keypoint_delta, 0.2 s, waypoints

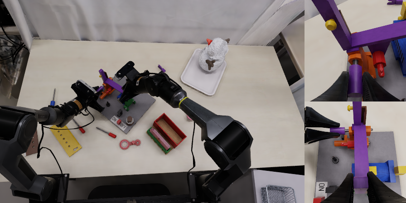R -32 677 366, -46 82 35, 61 -1 80, 15. L -159 774 394, 45 48 75, 79 19 -59, 15. Camera 859, 10 91 41, 99 -11 0

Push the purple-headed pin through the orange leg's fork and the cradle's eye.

R501500501507500510488500485 L505499505487499508511505490
